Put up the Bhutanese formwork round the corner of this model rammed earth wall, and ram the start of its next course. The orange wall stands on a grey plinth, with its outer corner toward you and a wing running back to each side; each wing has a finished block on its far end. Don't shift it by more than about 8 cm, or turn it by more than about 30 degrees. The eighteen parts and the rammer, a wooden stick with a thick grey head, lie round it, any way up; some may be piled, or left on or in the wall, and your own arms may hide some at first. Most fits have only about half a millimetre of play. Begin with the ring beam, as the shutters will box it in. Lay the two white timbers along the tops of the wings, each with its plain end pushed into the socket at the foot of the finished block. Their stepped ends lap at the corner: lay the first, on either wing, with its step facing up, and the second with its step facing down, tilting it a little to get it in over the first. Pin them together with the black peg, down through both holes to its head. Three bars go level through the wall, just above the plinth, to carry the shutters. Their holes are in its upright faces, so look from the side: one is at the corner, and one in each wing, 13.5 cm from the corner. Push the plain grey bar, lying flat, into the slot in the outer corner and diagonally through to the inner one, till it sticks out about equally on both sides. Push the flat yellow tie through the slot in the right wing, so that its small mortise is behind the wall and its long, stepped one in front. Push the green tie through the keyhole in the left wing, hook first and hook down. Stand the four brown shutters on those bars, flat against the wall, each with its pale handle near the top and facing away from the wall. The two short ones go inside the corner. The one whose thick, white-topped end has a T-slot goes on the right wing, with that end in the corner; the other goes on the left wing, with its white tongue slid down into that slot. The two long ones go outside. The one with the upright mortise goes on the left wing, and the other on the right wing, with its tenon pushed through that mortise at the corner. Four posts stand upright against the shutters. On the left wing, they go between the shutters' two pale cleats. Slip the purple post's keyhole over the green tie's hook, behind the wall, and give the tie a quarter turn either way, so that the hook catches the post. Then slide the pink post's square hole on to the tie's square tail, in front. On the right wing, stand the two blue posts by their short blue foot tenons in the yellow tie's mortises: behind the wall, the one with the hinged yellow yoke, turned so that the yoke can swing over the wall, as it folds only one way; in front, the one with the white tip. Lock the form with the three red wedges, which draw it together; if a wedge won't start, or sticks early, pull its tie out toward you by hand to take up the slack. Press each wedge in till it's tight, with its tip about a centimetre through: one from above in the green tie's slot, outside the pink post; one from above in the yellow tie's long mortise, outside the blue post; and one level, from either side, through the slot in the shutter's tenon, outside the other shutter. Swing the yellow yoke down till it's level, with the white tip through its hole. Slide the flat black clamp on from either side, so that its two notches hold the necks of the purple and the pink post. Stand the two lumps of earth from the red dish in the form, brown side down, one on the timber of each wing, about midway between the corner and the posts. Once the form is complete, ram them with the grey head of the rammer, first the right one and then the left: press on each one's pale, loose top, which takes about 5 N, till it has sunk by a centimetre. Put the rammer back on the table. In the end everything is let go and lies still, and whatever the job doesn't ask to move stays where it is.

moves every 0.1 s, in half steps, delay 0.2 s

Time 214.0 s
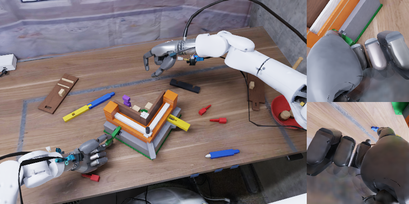C556 R499681400460589478551502414026e602623321 L464707342581504559501600492025e422653224

L502500500500502500485
L500498500500500500488
L500498500500500500492
L500498500500500500492e492492500
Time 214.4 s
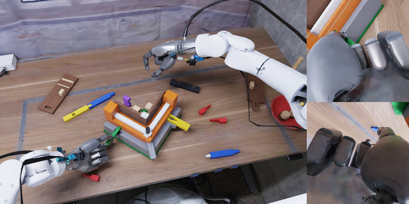C556 R499681400460589478551502414026e602623321 L464707342581504558500600493011e419651224

L500498500500500500492e492492500
hold
hold
L500498502504500507492
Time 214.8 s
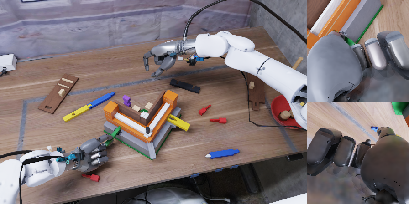C556 R499681400460589478551502414026e602623321 L464707342581504558500600493011e419650224

L500498502509500514492
L500500498512500519492
L499500498513500522492
L499500496513500522492
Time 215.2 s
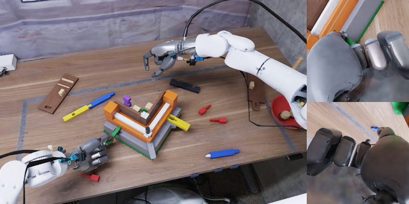C556 R499681400460589478551502414026e602623321 L464707343581507558493600497011e419651222

L499500496513498522492
L499500496513498522492
L501500496513500522492
L501500496513500522492
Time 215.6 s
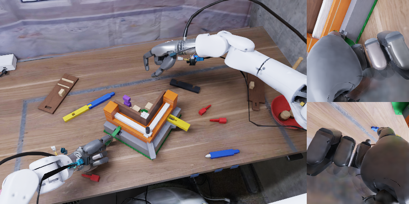C556 R499681400460589478551502414026e602623321 L464707343579514559477597507011e420651217

L501500496513500522492
L501500496513500522492
L501500496513498522492
L501500496513498522492
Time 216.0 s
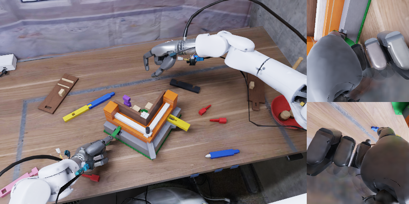C556 R499681400460589478551502414026e602623321 L464707342576521561462591516011e421651212

L501502496513500522492
L501502496513500522492
L501502496513500522492
L501502496513500522492
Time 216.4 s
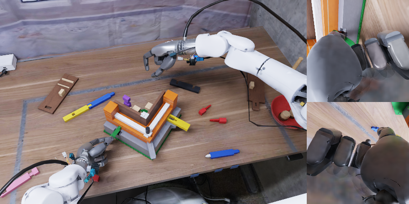C556 R499681400460589478551502414026e602623321 L464707342572527564448582525011e422651209

L501502496513500522492
L501502496513500522492
L501502494513500522492
L501502494513498522492
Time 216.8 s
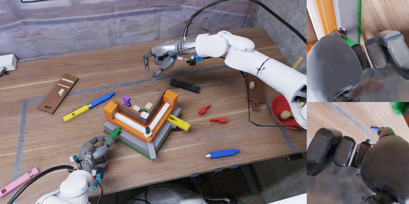C556 R499681400460589478551502414026e602623321 L464707342568532566436569533011e423651206

L501502494513498522492
L501502496513500522492
L501502496513500522492
L501502496513500522492
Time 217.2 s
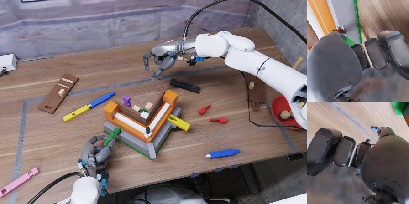C556 R499681400460589478551502414026e602623321 L463707342562535570425554539011e424652204

L501502496513500522492
L501502496513500522492
L500502498514500520492
L500502498514500520492
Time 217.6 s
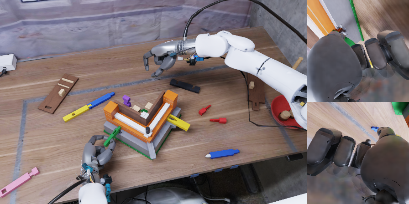C556 R499681400460589478551502414026e602623321 L463707341556538574418537543011e426653204

L500502498513500522492e527516492
L501502496513498522492e531518489
L501504496514498520492
L499504496512498517492
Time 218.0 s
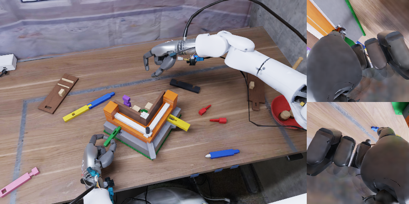C556 R499681400460589478551502414026e602623321 L463707341550539577414518547011e429655203

L499504498509500514492
L499502498504500507492e519510490
Le517508488
L499502498
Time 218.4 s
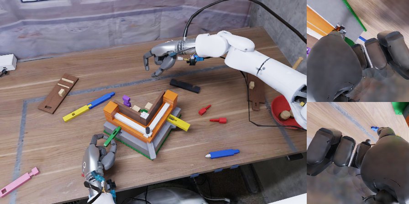C556 R499681400460589478551502414026e602623321 L463707341545539580412504547011e432657203

hold
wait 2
L499502498500500500509
L500500498
L500500500500500500514
